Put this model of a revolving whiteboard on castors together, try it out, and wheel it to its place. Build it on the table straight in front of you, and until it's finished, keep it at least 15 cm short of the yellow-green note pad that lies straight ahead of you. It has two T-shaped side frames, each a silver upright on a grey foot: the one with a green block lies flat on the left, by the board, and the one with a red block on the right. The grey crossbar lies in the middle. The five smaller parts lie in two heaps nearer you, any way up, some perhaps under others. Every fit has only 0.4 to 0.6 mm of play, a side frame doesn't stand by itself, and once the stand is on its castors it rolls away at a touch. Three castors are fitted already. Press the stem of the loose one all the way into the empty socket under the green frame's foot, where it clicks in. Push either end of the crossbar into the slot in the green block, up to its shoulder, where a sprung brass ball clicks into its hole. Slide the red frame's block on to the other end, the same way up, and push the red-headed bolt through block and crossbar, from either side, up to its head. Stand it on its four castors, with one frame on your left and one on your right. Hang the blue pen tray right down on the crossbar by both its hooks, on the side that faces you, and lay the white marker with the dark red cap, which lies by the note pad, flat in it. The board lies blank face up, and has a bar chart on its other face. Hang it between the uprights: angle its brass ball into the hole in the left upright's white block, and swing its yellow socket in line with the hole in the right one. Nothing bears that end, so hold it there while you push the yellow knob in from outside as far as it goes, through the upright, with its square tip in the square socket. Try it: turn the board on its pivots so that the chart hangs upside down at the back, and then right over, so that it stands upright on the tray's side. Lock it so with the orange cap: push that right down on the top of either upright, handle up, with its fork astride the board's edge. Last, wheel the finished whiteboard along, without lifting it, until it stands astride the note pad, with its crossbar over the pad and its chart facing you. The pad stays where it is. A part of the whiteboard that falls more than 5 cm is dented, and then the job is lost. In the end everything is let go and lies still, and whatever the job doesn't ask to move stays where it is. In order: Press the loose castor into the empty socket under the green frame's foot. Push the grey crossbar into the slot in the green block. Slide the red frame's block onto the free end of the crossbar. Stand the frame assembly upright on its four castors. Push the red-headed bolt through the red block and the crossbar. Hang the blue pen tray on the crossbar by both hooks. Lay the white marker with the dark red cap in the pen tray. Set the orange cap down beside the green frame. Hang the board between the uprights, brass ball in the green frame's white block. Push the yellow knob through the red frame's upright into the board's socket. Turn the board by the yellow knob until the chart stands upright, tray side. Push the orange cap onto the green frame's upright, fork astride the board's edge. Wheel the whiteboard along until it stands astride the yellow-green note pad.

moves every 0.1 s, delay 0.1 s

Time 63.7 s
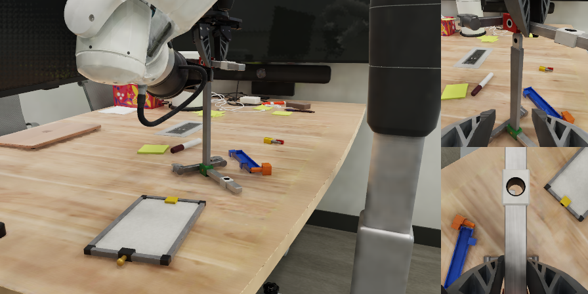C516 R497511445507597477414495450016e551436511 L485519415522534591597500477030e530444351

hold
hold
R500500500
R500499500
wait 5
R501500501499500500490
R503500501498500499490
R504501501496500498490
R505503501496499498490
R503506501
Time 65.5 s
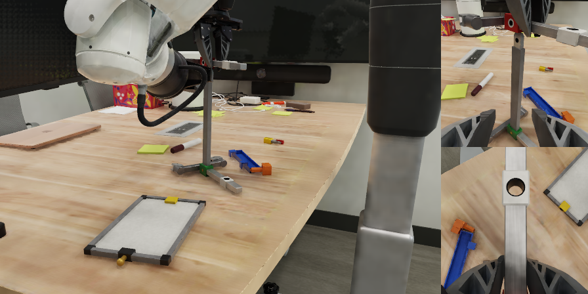C516 R497511446508596473414494450016e551436513 L485519415522534591597500477030e530444351

hold
hold
hold
hold
R500500500
hold
R500499500
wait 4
R500497500
R500494501
R500492511500501499490
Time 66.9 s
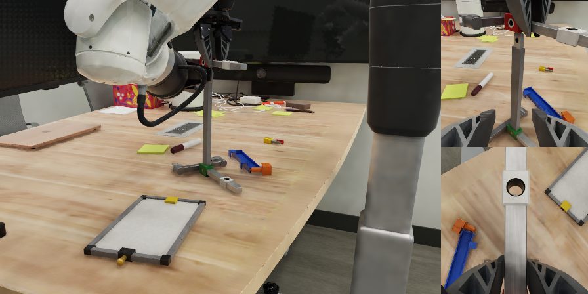C516 R497511446509596474414494450016e551436514 L485519415522534591597500477030e530444351

R499491520500501498490
R498493530500502498490
R498496535500503497490
R499497529500502497490
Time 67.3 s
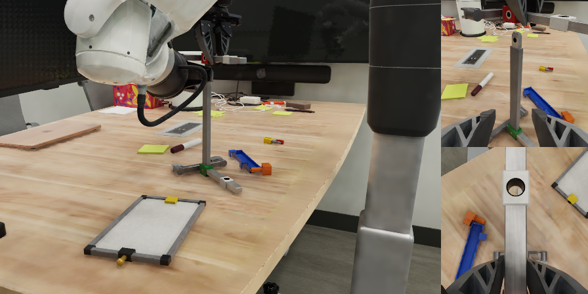C516 R498509456513596474413498450016e553435517 L485519415522534591597500477030e530444351

R498498520e505492505
R499499510e503492501
R498496505
R499497500
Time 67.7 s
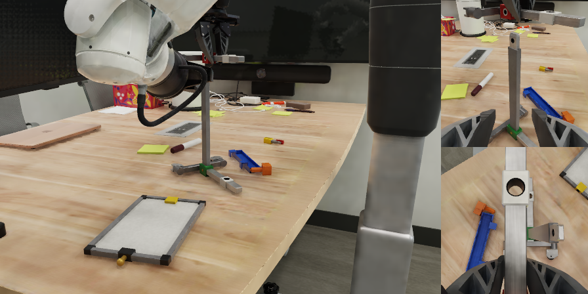C516 R498509461514596474413500451016e554434520 L485519415522534591597500477030e530444351

R499498500
R499498500
R499498500
hold
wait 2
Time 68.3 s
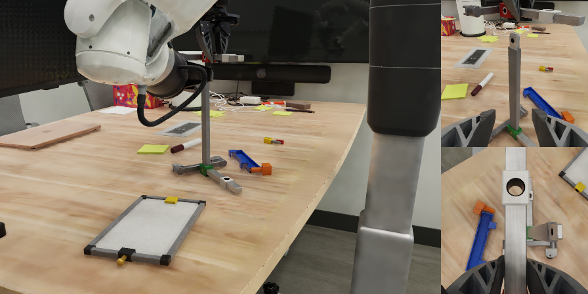C516 R497508461514596474413499451016e554434519 L485519415522534591597500477030e530444351

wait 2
R500500496
R500501493
R499501484
R499501477
R500502471
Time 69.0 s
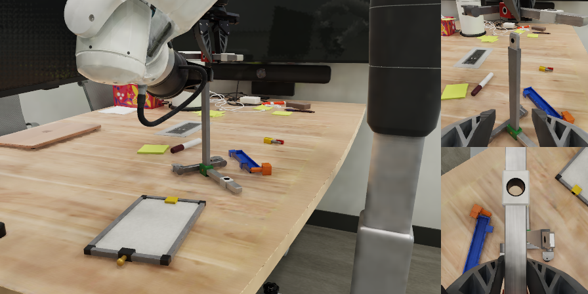C516 R497508456513596474412499452016e553434516 L485519415522534591597500477030e530444351

R499502469e493498473
R499503471e494498473
R499503476502499500490
R500503484
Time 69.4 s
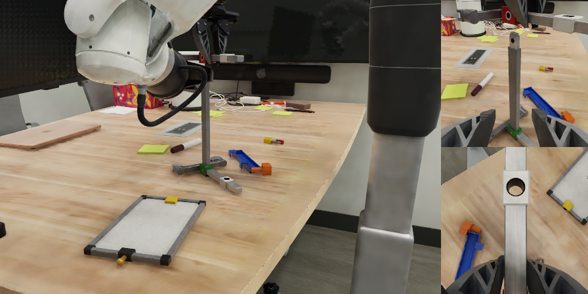C516 R496508445513596474412499452016e551433509 L485519415522534591597500477030e530444351

R501504491
R500503497
R500502499
hold
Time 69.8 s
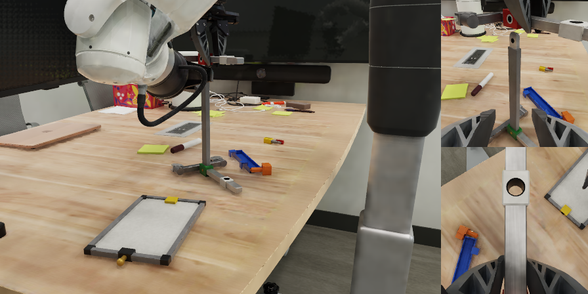C516 R496509443513596474412499452016e550434506 L485519415522534591597500477030e530444351

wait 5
R500501500
R500502500
R500504500
R500506500
R500508500
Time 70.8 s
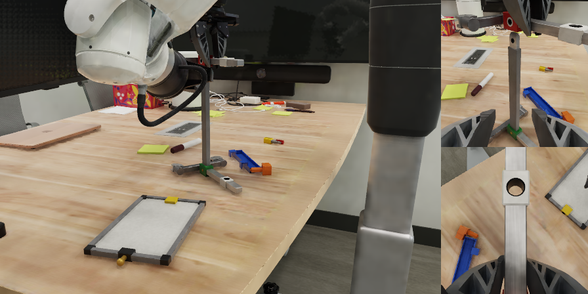C516 R496510443514596474412500452016e550435505 L485519415522534591597500477030e530444351

R501508500
R501506500
R500505500
R500506500e500498496
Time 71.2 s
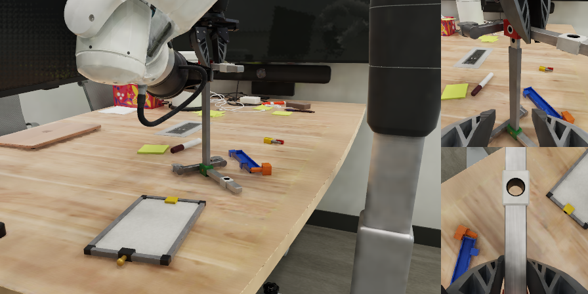C516 R496513443514596474412500452016e549435505 L485519415522534591597500477030e530444351

R500505499e500497496
R500504500
R500505499
R500505500
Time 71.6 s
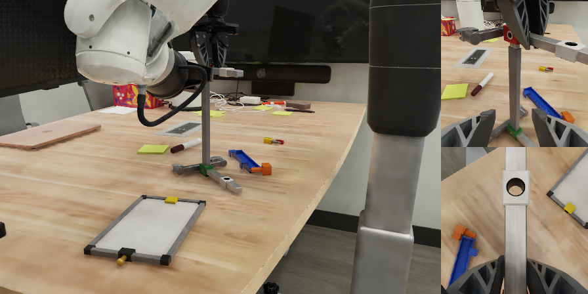C516 R496515443514596474412500452016e549435505 L485519415522534591597500477030e530444351

R501505500
R501507499
R500505500
R500504500
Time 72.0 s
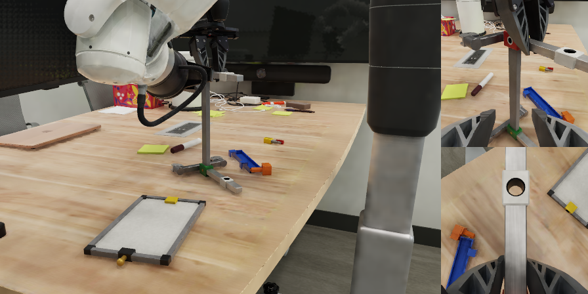C516 R496517443514596474412500452016e549436505 L485519415522534591597500477030e530444351

R500504500
R501504500
R501504500
R502504500
R500500500
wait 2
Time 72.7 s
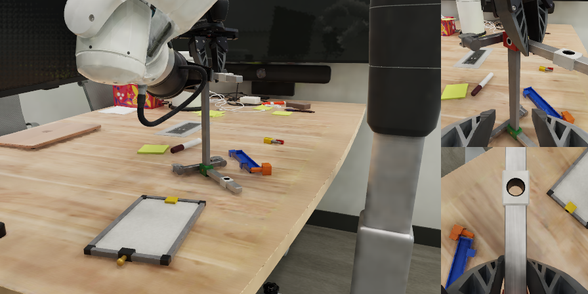C516 R496517443514596474412500452016e549436505 L485519415522534591597500477030e530444351

hold
hold
R500501500500500500514 L502507503501501499509
R500500500500500500511 L504514506503502498509
R500500500500500500508 L511530513505503496505
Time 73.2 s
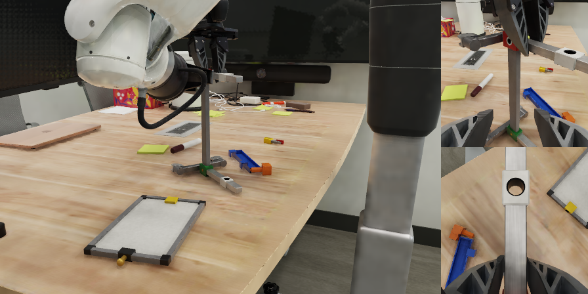C516 R496517443514596474412500452026e549436504 L485521416523532592597499476038e527448352

L516543519507503494500e481538513
R499496501 L526544527510501492500e486542510
R499492502 L531538533512497492500
R498484504 L533529536513492492500
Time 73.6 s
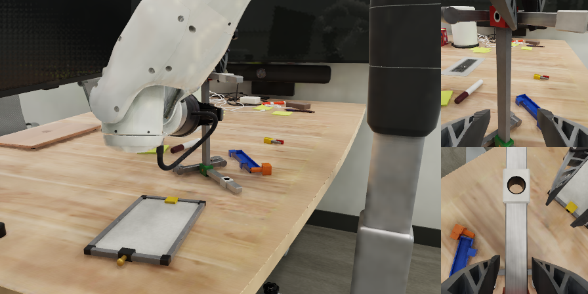C516 R496516443514596475413500451026e549435505 L493536427525516596597496475039e523460355

R498477505500500501500 L532521536513487492500e507531495
R506479513503501503500 L522513524511480493500e529532475
R517484520506501504500 L511505514511475495500
R527489534507500505500 L503502501507472499500
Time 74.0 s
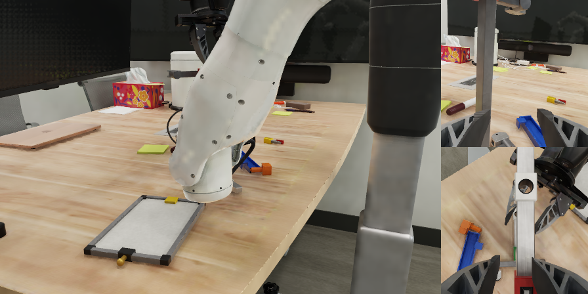C516 R500510448512597479412501452026e553429510 L500542439499499600600492501039e529471351

R532491545507500505500 L500502494502471500500
R534494553506501504500 L498501491498470503500e536501477
R533496554505501504500 L501499494495470504500e524496485
R532502554504501503500e534494548 L499498504496477503500e512499493
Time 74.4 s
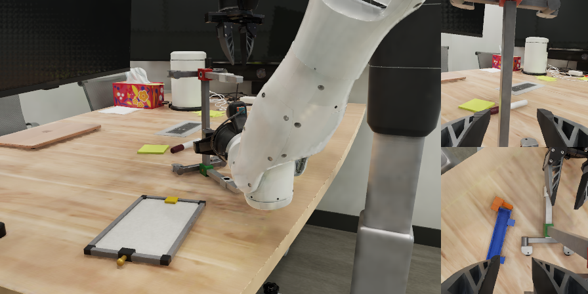C516 R514509467507599489413500451026e564421524 L498543437463499593593496537039e541475343

R531506553504501503500e534501547 L496496513497483503500
R531515549502502502500 L492496522499493501500
R529521548502502502500 L489498526
R527529545502501502500 L487497522
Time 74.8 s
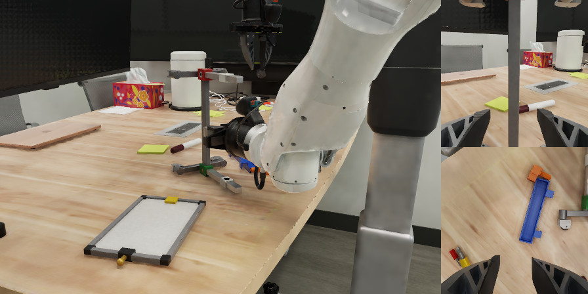C516 R526516488503600495413500451026e576421540 L495543444450501587587499550039e542478343

R524535540501501502500 L489498518
R524540537501501501500e520523528 L492499511
R524543536e518527527 L495499507
R524544534500502500500 L497500503
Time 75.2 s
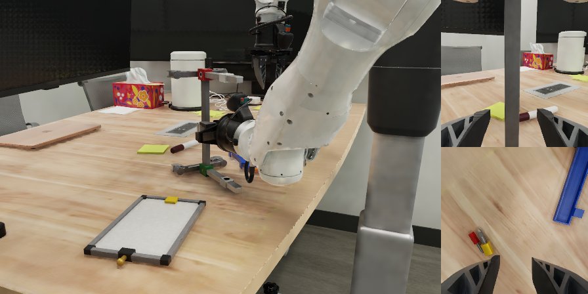C516 R535532505500600498413499451026e585427550 L492542449450501587587499550039e541481345

R523543533 L499499502
R519535526500501500500
R516528521 Le505503498
R510518513 Le505503498
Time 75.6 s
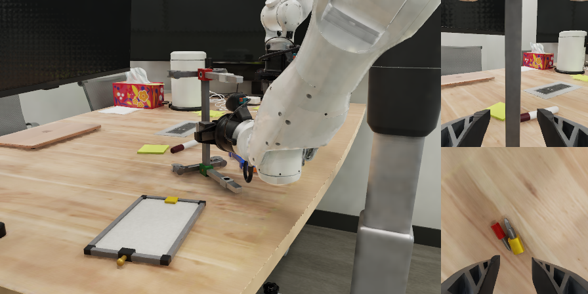C516 R542547517499600500413499451026e590434556 L491542450450501587587500550039e541481345

R507512508500501500500
R502505504
R501501501
hold
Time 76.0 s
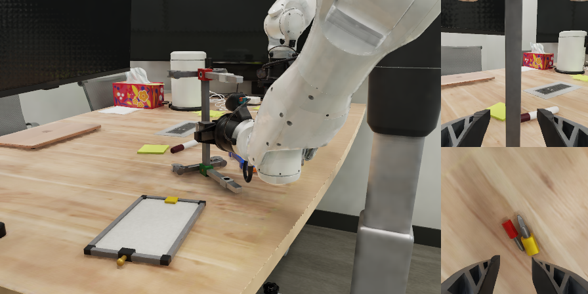C516 R543550519499600500413499451026e592436557 L492542450450501587587500550039e542482345

hold
hold
hold
hold
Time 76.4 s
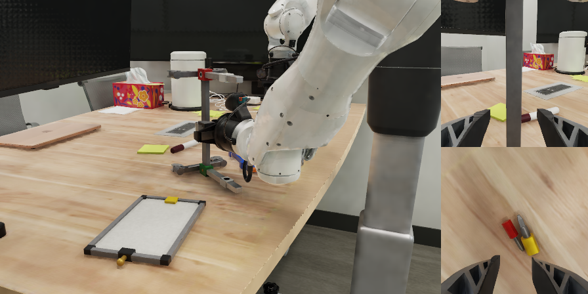C516 R543550519499600500413499452026e592436558 L492542450450501587587500550039e542482345

L499500502
L498500504
L497499504
L496499504
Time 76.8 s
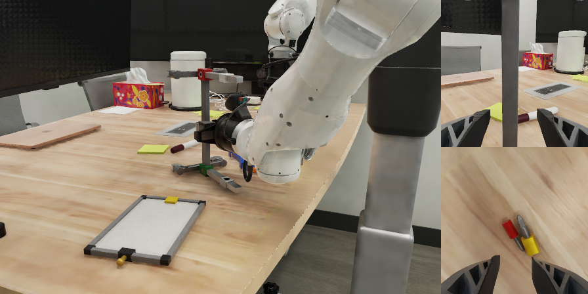C516 R544550519499600500412499452026e592436558 L492542451450501587587499550039e542483345

L497499502
L498499500
L498499500
L498499500
L498499499
hold
L499500500500500501460
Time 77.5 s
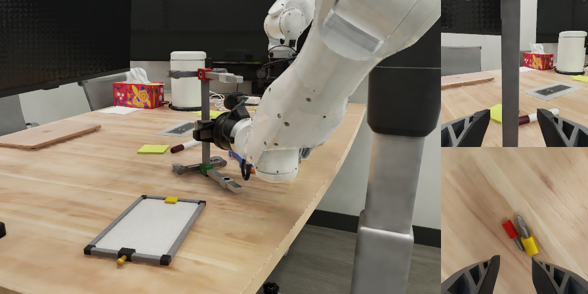C516 R544550519499600500412499452026e592436558 L491542452450501587587499550039e542483345

L499500500500500501460
L499500500500500500476
L500500500500500500490
L500500500500500500490
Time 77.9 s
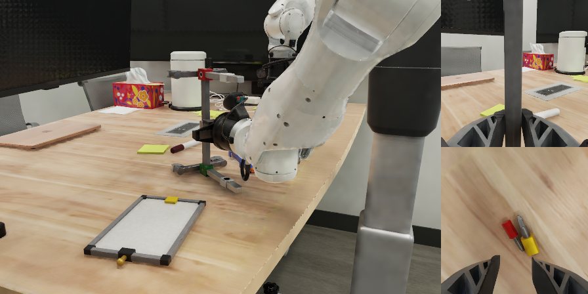C516 R544550519499600500412499452026e592436558 L491542452450501587587500550011e542483345

L500500500500500500490
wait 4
R501502499501497501500
R503503499502494502500
R508507498504487503500
R510510496505481504500
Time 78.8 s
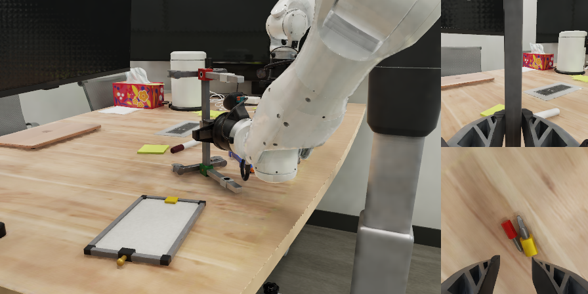C516 R544551518495600503418497443026e591436557 L491542452450501587587500550011e542483345

R513511494506478504500
R513511495507478505500
R512509495506481504500
R510508496504485502500
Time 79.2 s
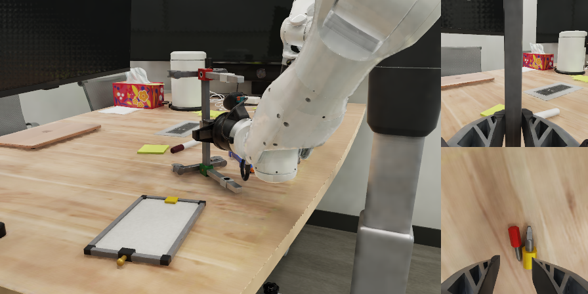C516 R548555516485599508439498421026e589435556 L491542452450501587587500550011e542483345

R507506498503490501500e497503500
R505504499502494501500e499504501
R504503499
R503502500
